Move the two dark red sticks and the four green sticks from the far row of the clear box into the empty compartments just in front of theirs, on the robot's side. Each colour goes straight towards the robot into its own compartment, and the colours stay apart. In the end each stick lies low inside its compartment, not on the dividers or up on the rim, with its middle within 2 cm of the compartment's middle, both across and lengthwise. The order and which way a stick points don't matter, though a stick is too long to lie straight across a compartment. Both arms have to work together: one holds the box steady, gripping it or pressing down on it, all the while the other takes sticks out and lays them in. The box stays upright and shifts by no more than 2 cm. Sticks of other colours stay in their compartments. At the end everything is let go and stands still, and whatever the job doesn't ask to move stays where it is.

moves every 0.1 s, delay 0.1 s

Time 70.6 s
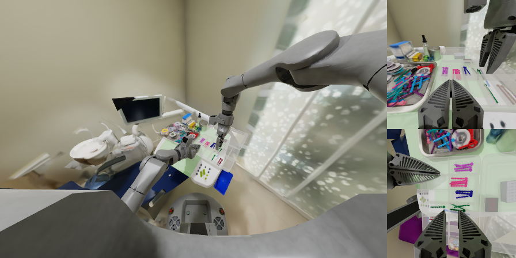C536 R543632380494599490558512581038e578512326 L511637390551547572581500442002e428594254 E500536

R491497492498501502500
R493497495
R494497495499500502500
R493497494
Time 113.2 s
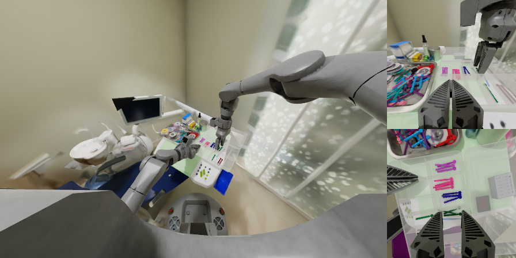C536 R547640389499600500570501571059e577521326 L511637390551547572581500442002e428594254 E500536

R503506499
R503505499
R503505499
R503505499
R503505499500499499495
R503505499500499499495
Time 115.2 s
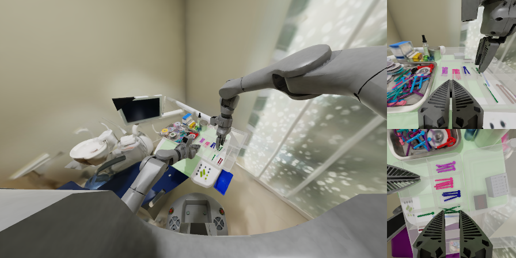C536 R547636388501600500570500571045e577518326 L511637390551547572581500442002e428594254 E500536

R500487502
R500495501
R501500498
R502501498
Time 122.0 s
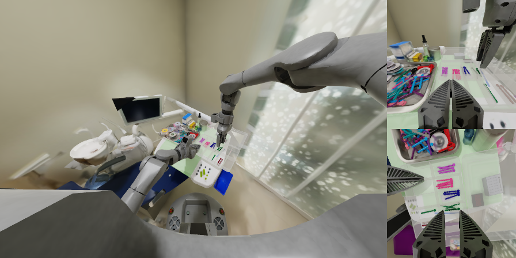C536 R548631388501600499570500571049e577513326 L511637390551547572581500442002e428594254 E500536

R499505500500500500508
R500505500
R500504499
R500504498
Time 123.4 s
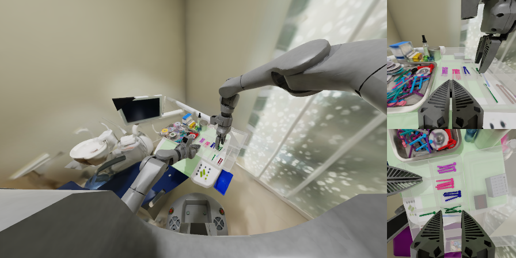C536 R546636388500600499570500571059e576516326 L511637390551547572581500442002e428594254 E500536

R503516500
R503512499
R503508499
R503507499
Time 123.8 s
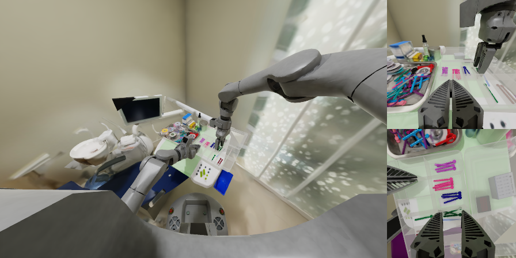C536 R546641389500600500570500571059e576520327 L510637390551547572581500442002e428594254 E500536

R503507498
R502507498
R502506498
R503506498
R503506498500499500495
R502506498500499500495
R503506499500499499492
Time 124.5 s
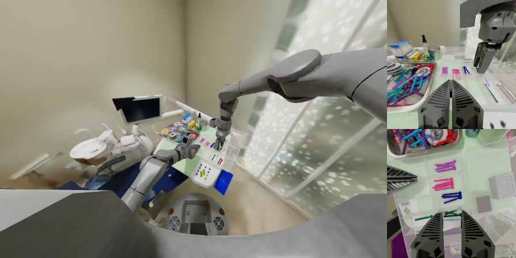C535 R546641388499600500570500571056e576520326 L510637390551548572581500442002e428594254 E500536

R505505499500500499492e499504500 B502500505
R500500500500500500492 B500500500
R500500500 B500500500
R501497500
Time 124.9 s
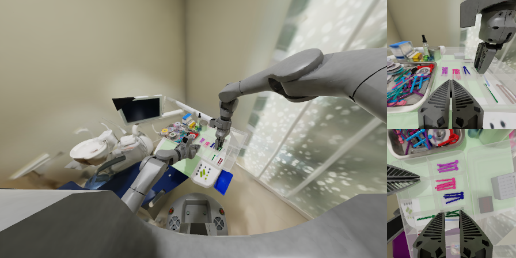C536 R545641388499600499570502571045e576520326 L510637390551547572581500442002e428594254 E500536

R502498500
R502498500
R502495501
R502491501500500498500
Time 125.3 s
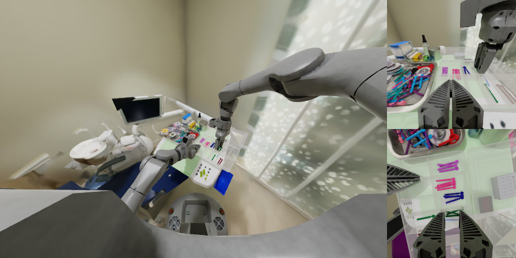C536 R545641387499600500570501572045e576519326 L510637390551547572581500442002e428594254 E500536

R502487501
R501485501
R501482501
R501480501
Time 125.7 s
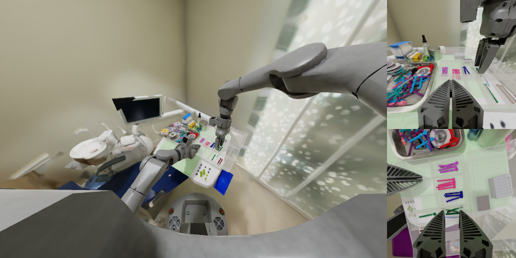C536 R546637387501600500570500572045e576517327 L511637390551547572581500442002e428594254 E500536

R500485501
R500493501
R500497501
R501497501
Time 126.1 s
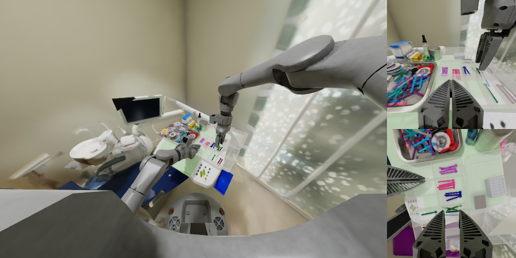C536 R546633387501600500570500572045e577514326 L511637390551547572581500442002e428594254 E500536

R501497501
R501498501
R501498501
hold
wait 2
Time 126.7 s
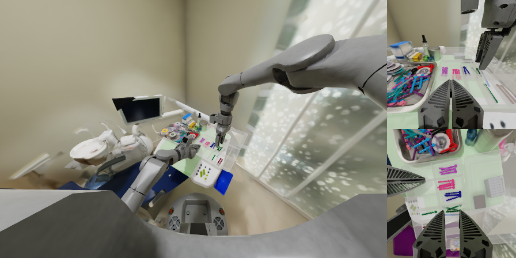C536 R546632388501600500570500572045e577514326 L511637390551547572581500442002e428594254 E500536

hold
R503500499500498500517
R506500499500496500517
R508501500500494500509
R509501500500494500500
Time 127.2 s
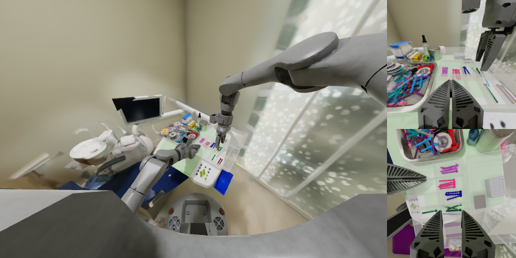C536 R546632387500600499567500574060e578513326 L511637390551547572581500442002e428594254 E500536

R508501499500494500500
R507501500501495500500
R507501500501496499500
R508501500500496499500
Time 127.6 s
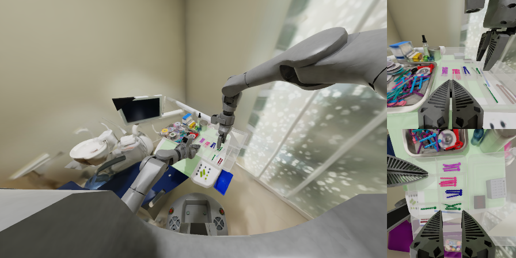C536 R548632387500600500562500579061e580511326 L511637390551547572581500442002e428594254 E500536

R506501500
R503501501
R503501501
R503501501
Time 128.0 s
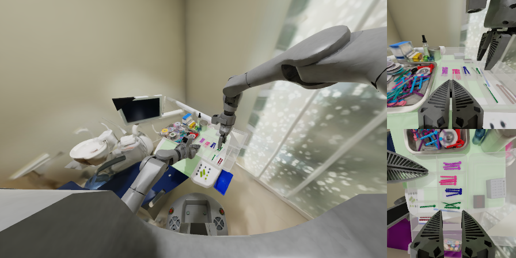C536 R550632386500600499560501580061e581510325 L511637390551547572581500442002e428594254 E500536

R503501501
hold
hold
hold
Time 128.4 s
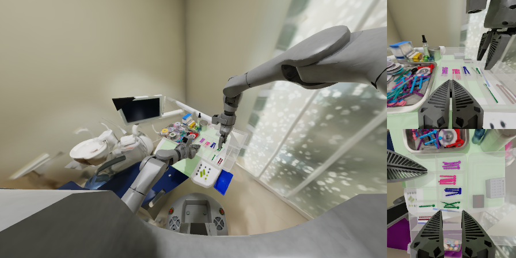C536 R550632387500600500560500580061e581511325 L511637390551547572581500442002e428594254 E500536

hold
R501509500
R501517500
R501522498
R501523498
R501518498
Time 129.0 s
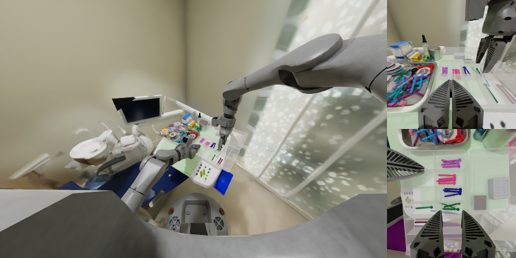C536 R550637387500600500559500580061e581514326 L511637390551547572581500442002e428594254 E500536

R501514498
R500509499
R501507499
R501505499
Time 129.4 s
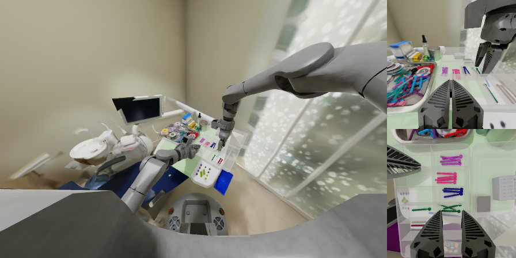C536 R550641387500600500559500580061e580517326 L511637390551547572581500442002e428594254 E500536

R501504499
R501503499
R501503499
R501502499500500500495
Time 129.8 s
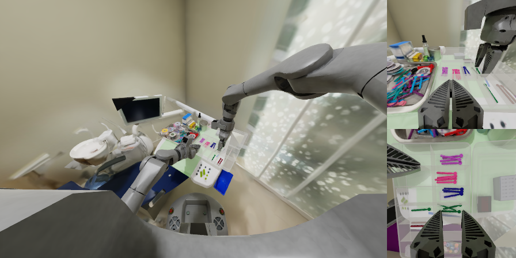C536 R550642387500600500559500580061e580517326 L511637390551547572581500442002e428594254 E500536

R500502499500500500495
R500501499500500500492
R499501499500500500492
R499500499500500500492
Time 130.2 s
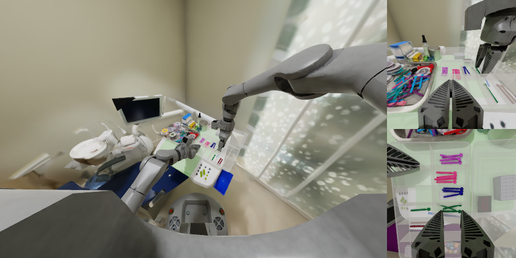C536 R551642387500600500559500581054e580517326 L511637390551547572581500442002e428594254 E500536

R500499499500501500495
R499499499500501500495
R499495499500500500506
R499492499
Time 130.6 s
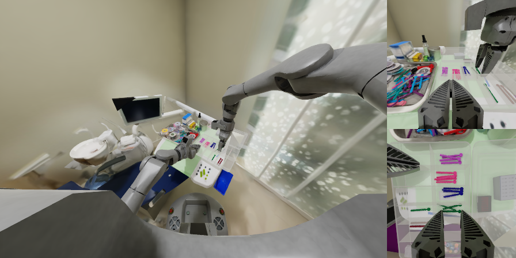C536 R551642387501600500560500580054e580517326 L511637390551547572581500442002e428594254 E500536

R499484500
R499477501
R498476501
R498477501e505490499
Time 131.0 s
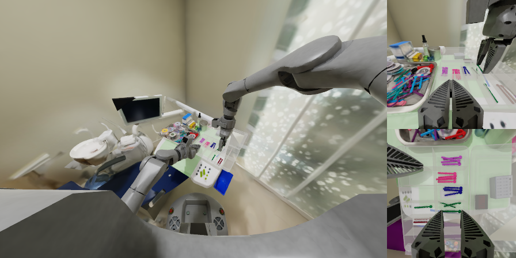C536 R551637387501600500559499581054e581514325 L511637390551547572581500442002e428594254 E500536

R497485500e504496499
R499493500
R498497500
R498497501
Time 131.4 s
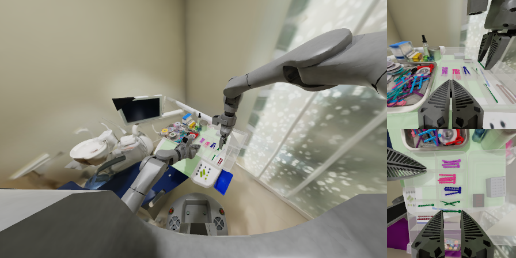C536 R551633386501600500560500580054e582512325 L511637390551547572581500442002e428594254 E500536

R498497501
R498497501
R498497501
R499498500
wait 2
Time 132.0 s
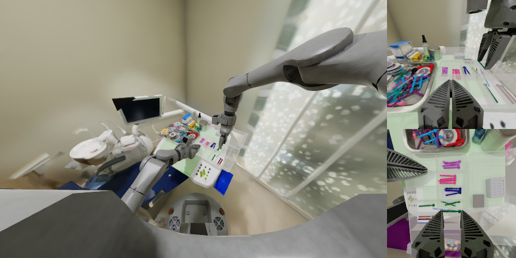C536 R551632386501600500559500580054e582511325 L511637390551547572581500442002e428594254 E500536

hold
R493499494
R486497487
R479498477499499500500
R476499474
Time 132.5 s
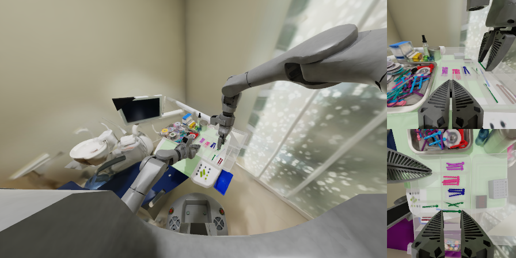C536 R547632383501600500559499581054e583510325 L511637390551547572581500442002e428594254 E500536

R482500480499499501500
R483501480500498501500
R478502476
R484502481
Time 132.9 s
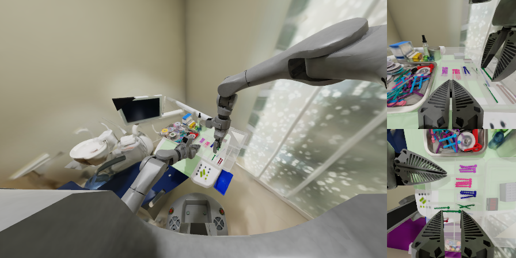C536 R538632375500600501558499582054e583509325 L511637390551547572581500442002e428594254 E500536

R491505488
R491509489499500500500
R492516490e493505502
R495521493e494508502
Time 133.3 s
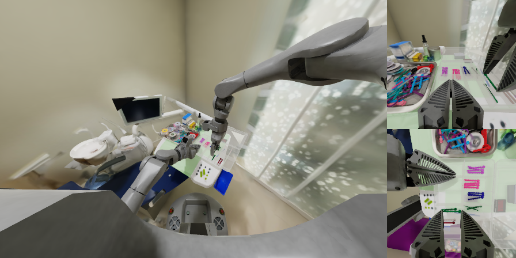C536 R534633371501600501557499582054e583509325 L511637390551547572581500442002e428594254 E500536

R499519497
R500516497
R501513497
R502510498
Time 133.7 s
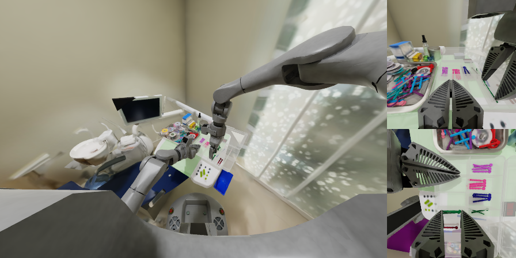C536 R533639370500600500557500582054e581512325 L511637390551547572581500442002e428594254 E500536

R502506499500500499514
R502505499500500499507
R502504498
R502504497
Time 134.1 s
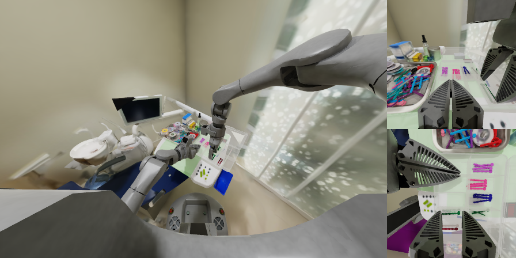C536 R533640370501600501557499582062e581513326 L511637390551547572581500442002e428594254 E500536

R502504497
R501503498
R500502499
R499494499
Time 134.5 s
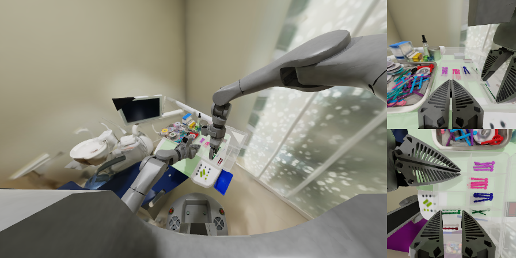C536 R534641370501600500557499582061e581513326 L511637390551547572581500442002e428594254 E500536

R499486499
R500480501
R499477502
R500480505497500503495
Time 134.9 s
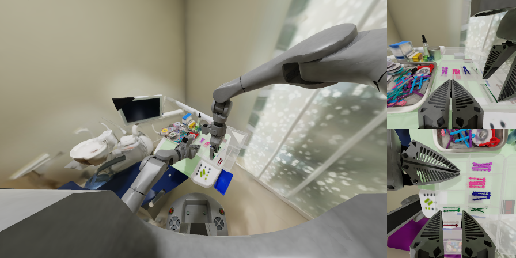C536 R534637369501600500557499582061e581510325 L511637390551547572581500442002e428594254 E500536

R502483510495500504495
R506488516496501504492
R507493513496501503492
R506497511496500502492
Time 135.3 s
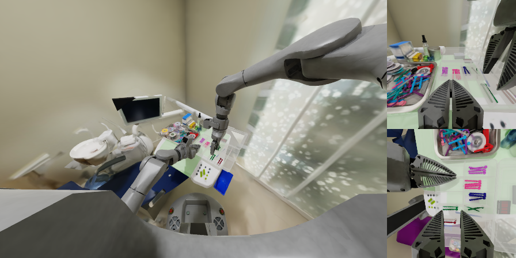C536 R535631372495600493557508581050e581509325 L511637390551547572581500442002e428594254 E500536

R503499508497500502492
R502499507497500502494
R503500504
R502501505499500501500
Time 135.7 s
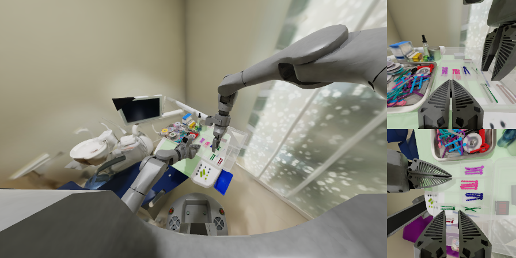C536 R536630375492599488557514581039e579511326 L511637390551547572581500442002e428594254 E500536

R503502505498500502500
R504502506
R502502503
hold
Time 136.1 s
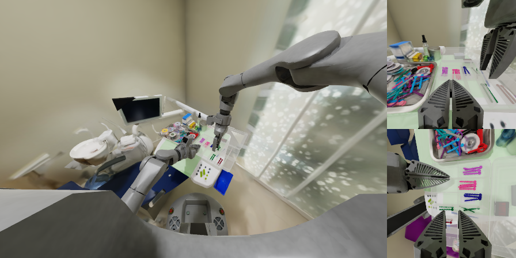C536 R537630376490599486557517580039e578513326 L511637390551547572581500442002e428594254 E500536

hold
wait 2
R501507501498500501500
R501514500497500501500
R500511500
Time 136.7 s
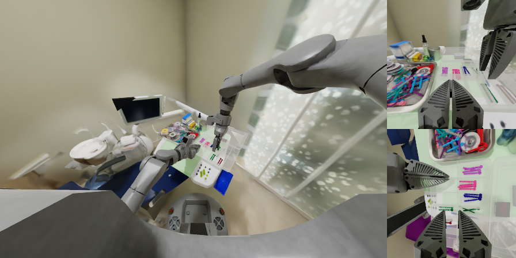C536 R537632377489598485557519580039e577514326 L511637390551547572581500442002e428594254 E500536

R498510498
R498510498
R498510498
R497505499
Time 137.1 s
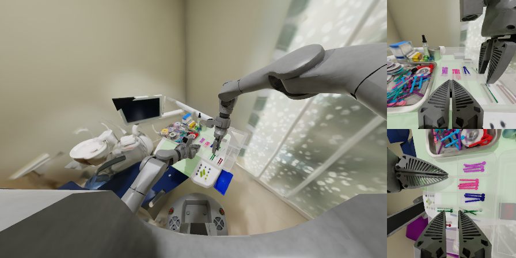C536 R537636376490598484557519580039e576518327 L511637390551547572581500442002e428594254 E500536

R497504499
R497505500
R496504500
R496503500
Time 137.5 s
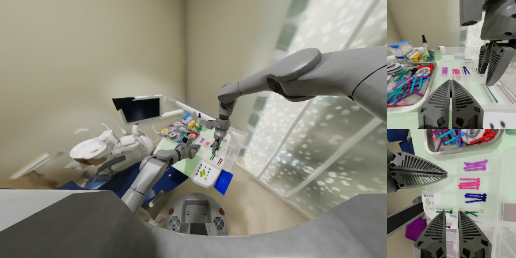C536 R537639376490598484557519580039e575519327 L511637390551547572581500442002e428594254 E500536

R497503500
R498504499
R498504499
R498503500
